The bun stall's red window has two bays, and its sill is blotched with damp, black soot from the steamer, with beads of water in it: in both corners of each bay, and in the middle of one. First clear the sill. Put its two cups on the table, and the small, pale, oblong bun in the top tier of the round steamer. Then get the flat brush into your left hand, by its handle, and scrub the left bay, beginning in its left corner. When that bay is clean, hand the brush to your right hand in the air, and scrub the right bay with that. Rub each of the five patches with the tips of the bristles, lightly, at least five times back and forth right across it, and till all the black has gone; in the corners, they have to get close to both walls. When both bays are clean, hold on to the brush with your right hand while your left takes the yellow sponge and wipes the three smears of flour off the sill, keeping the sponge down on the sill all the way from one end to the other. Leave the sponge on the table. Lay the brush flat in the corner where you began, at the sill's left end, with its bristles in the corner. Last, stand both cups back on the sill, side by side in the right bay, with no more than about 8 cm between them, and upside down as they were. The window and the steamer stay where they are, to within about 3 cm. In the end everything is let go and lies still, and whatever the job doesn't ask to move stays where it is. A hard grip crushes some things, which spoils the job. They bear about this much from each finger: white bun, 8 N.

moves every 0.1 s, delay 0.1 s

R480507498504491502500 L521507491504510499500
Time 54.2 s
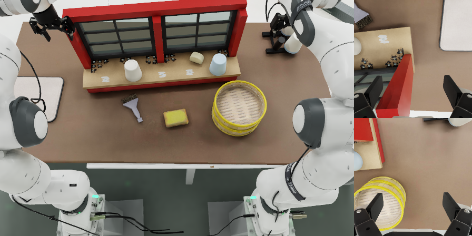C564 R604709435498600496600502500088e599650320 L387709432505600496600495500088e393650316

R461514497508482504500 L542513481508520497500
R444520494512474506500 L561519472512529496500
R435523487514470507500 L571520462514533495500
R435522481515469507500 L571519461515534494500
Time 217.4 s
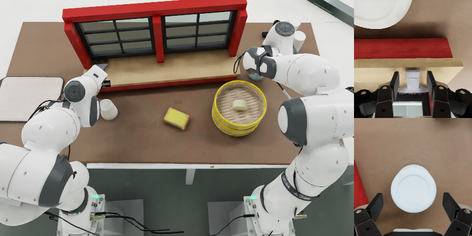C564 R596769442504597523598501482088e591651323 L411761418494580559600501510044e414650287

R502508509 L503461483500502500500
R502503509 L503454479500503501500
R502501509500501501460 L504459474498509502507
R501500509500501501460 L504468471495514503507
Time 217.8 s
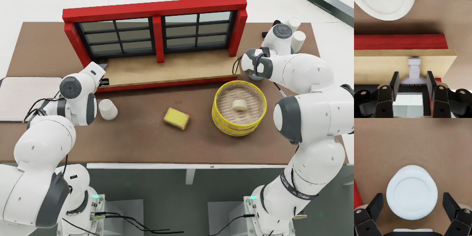C564 R597772442504597522598500482088e589652325 L412752414495582558600500508044e413653275

R501499508500501500460 L504480468491521504515
R501500506499501499460 L505490467488526504509
R500501504499501499460 L506496467486530504517
R500502503499501499460 L508498469486531505509
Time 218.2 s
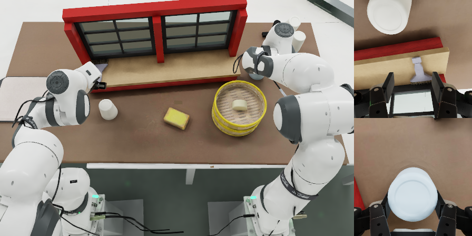C564 R597771444504597523598501481063e589652326 L413746404502587549599504488059e408657261

R499486501499501499460 L509497471486532505517e484502492
R499469501 L509495473486532505509
R490452492499499499490 L508495475486531505516
R481440482498498500490 L508496478487530504508
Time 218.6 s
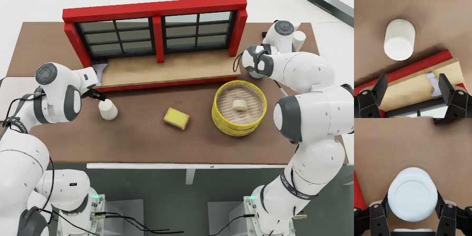C564 R597768445504597524598500483063e590652324 L414746393511594531591504458077e402658256

R467435472498496501490 L509506486490525503511
R459436466499495502490 L509517494492520502500
R450447470499494501490 L509532503495513501500
R444459476499493500490 L509545511497509501500
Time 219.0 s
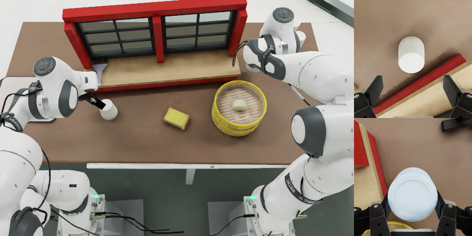C564 R587750441502597523599500489063e597648315 L416747386513597519579501439087e399658257

R437476488499492499490 L507540513498506500500
R433489500499492498490 L506530513499504500500
R430497508499491497490 L505517512499504499500
R426502514498492497490 L505509512500503499500
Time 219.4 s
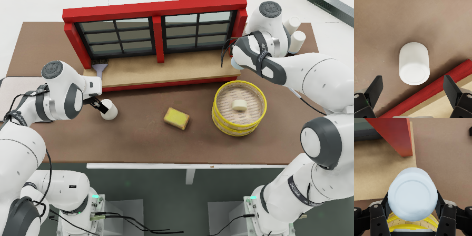C564 R567740438497597525600503502063e599648311 L417756386512598516577500436087e398655262

R425506518498491497490 L505505511501503499500
R426507520498490496490 L505504512501503499500
R445517518498492496490 L505505510
R463526514498495496490 L505504508
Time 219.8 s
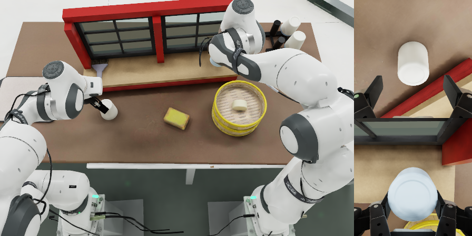C564 R544741441495597524599503512063e588650317 L417757387512598516576501435087e398654264

R483530509498497497490e478511519 L504503506
R495529506e487508514 L502500504
R500518505 L500499502
R502509503 L499498500
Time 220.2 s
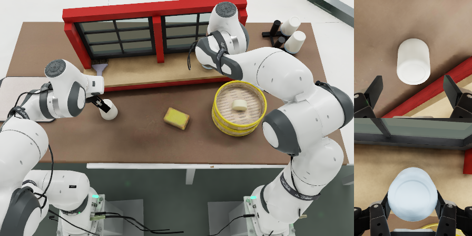C564 R537749444497597523599500516063e580653323 L419758389514598515575500434087e398653267

R501504501 L498498499
R499502500 L497498498
R498502499 L497499498
R498502499 L497499498
R499502500 L498499498
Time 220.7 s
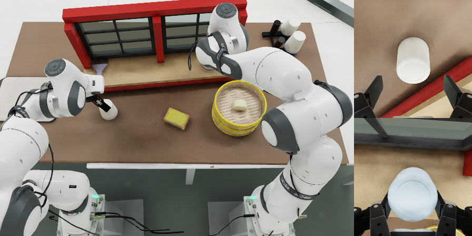C564 R537750445497597523599500516063e580653324 L419758389514598515575500434087e398653268

L499499498
L499499498
L499499498
L499498498
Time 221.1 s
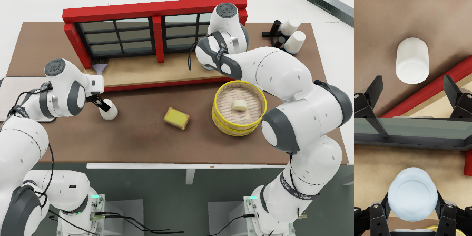C564 R537751445496597522599500516063e580653324 L418758389514598515575500434087e398653268

L500498498
L500498498
L500498498
L500499498
L500499497
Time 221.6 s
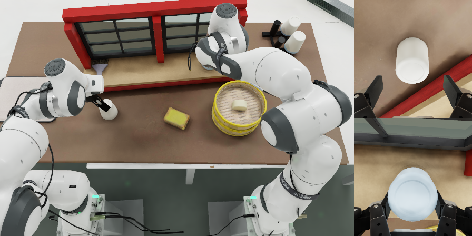C564 R537751445496597522599500516063e580653324 L418758389514598515575500434087e398653267

L500500497
L499501498
L499501498
L499502499
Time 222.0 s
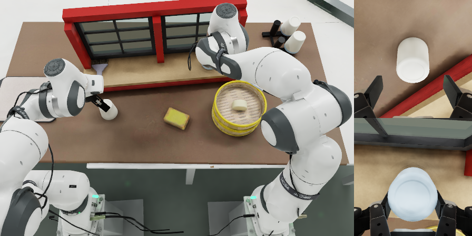C564 R537751445496597522599500516063e580653324 L418757389514598516575500434087e398653267

hold
hold
hold
hold
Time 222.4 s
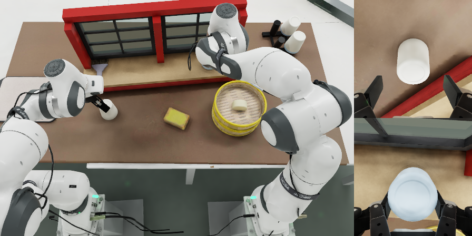C564 R537751445496597522599500516063e580653324 L418758388514598515575500434087e398653267

hold
R500502499 L502511503
R500504499 L503522504
R500504499 L505532506
R500504499 L506539508
R500503500500500500526 L508540510
R500502500500500500526 L509538512
